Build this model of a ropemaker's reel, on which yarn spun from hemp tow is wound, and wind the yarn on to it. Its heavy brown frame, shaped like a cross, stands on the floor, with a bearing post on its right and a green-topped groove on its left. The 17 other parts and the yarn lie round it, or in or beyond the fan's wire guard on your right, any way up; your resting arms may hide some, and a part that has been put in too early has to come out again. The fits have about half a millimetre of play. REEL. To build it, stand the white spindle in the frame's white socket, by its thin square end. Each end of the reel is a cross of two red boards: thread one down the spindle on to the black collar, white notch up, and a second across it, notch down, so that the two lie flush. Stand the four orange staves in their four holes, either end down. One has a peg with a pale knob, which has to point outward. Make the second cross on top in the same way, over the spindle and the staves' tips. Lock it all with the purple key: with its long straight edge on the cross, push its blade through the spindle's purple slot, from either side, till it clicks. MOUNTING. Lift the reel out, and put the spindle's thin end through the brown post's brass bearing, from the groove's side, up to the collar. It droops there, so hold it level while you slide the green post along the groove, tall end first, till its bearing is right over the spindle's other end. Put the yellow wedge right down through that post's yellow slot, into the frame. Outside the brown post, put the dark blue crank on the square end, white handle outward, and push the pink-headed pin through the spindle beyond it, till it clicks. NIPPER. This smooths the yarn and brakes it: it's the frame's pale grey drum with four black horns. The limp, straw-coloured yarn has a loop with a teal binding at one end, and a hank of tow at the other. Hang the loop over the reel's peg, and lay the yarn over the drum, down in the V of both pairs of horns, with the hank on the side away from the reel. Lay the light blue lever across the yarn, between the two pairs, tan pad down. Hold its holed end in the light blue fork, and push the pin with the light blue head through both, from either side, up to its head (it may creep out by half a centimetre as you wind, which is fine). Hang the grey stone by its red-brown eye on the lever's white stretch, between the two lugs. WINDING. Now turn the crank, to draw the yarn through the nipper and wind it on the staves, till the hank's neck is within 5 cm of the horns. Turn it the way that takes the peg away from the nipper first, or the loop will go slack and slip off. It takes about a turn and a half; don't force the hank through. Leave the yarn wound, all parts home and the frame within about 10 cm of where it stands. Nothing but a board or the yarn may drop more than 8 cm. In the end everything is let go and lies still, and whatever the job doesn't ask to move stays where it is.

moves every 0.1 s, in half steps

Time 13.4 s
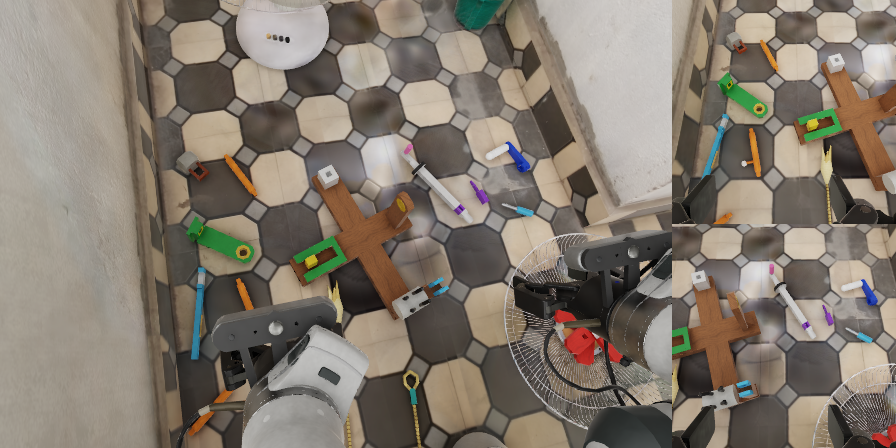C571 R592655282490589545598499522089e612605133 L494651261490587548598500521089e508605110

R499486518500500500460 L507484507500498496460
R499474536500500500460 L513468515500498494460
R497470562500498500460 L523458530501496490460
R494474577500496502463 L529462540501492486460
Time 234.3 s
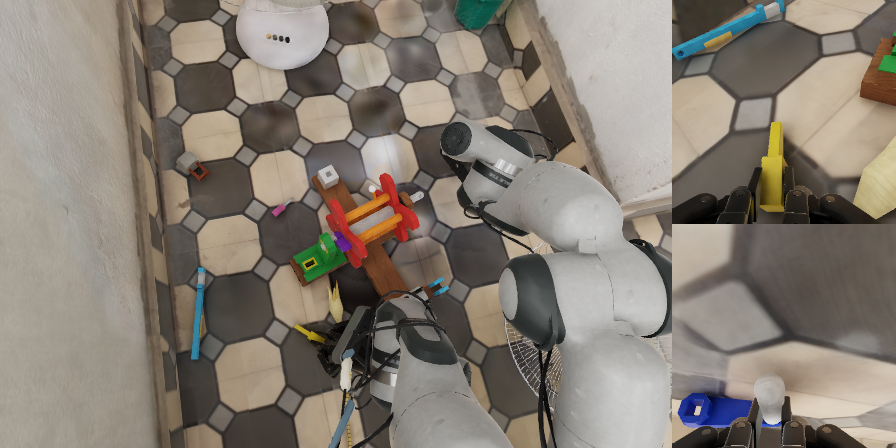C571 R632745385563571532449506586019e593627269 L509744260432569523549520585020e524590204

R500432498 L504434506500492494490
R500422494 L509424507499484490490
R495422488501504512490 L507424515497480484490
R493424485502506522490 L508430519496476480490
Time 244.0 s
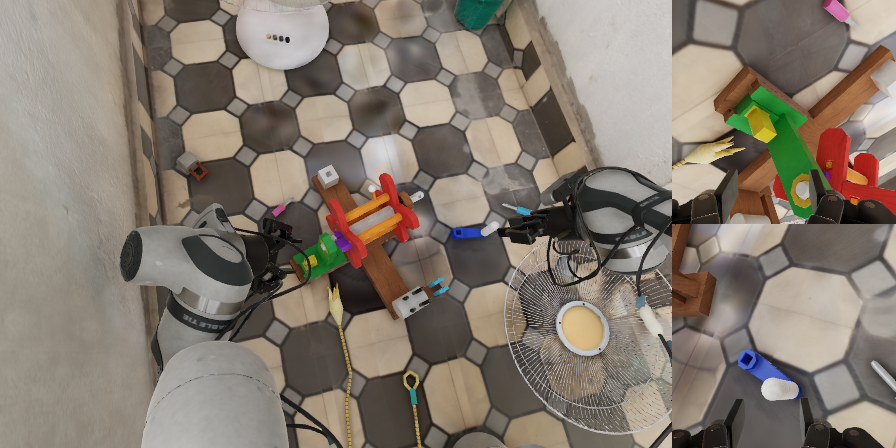C571 R617728323452586517578533553048e621589231 L498709300559578519521462590060e493582201

R488490497475540488500 L504462504521532514500
R488488497477540490500 L502462506521534514500
R486490497479542490500 L505462508521534514500
R488492495479542490500 L505462508521534514500
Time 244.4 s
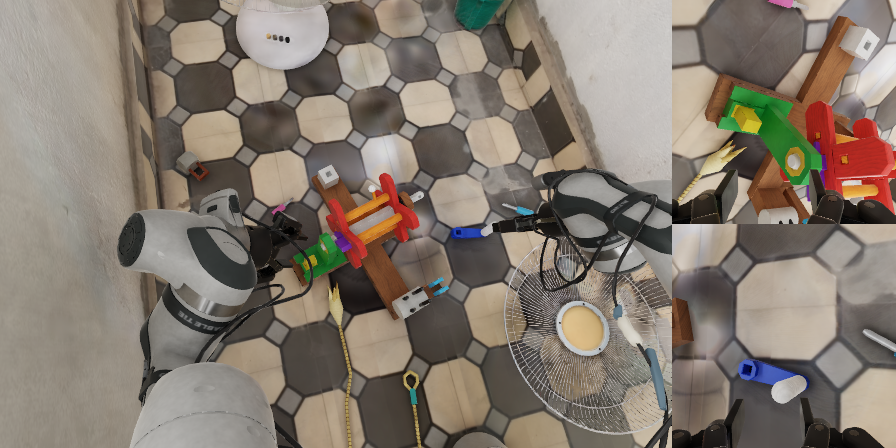C571 R614726323463592515592534520048e614586229 L499701300556581517547452574060e491580195

R486492495481542487500 L507462507521534514500
R484490497483540487500 L507464507521534514500
R486490497485540487500 L507462509521534514500
R486492497485542489500 L509462509521534514500
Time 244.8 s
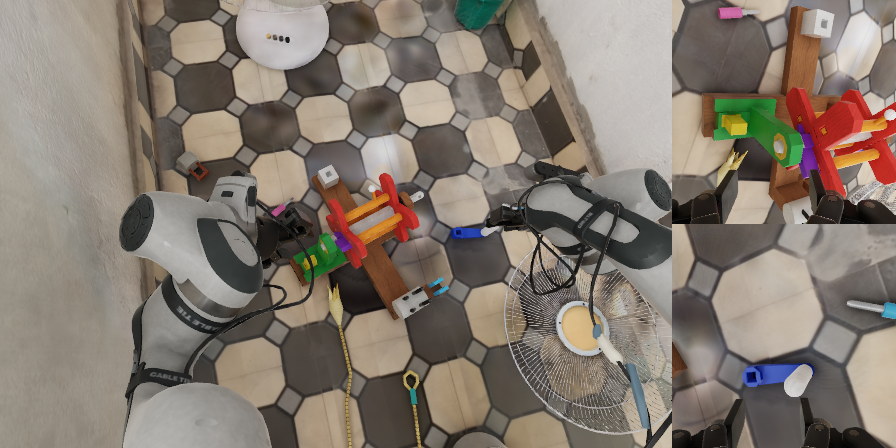C571 R611724323475596513595527487048e608584227 L500693302552584516569447550060e490578189

R486492499487542489500 L509462511519536514500
R484494499487540487500 L509464511519536514500
R482492499489540487500 L509464513517536513500
R482494497491540487500 L511462511517536513500
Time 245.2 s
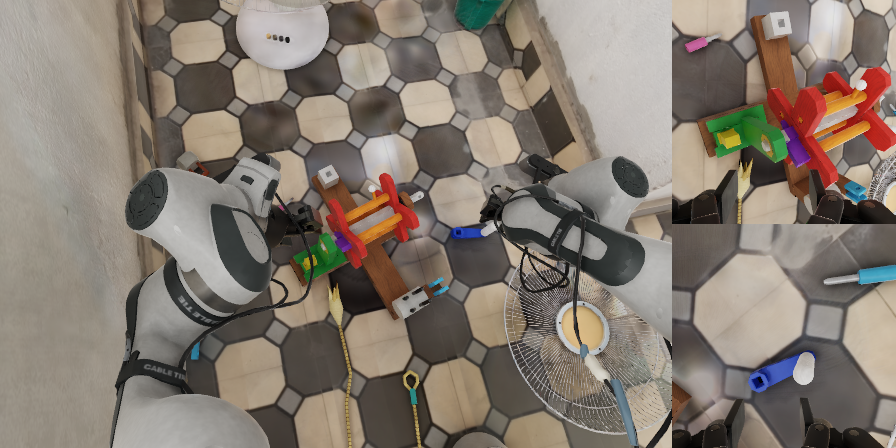C571 R607723324486599510588517456048e604583227 L502685304548587515584450521060e489578186

R484496497493540489500 L513462513517536513500
R482498499493540487500 L515464515517536513500
R482498501495540486500 L515466515517538511500
R480498502495540486500 L513466517515538511500
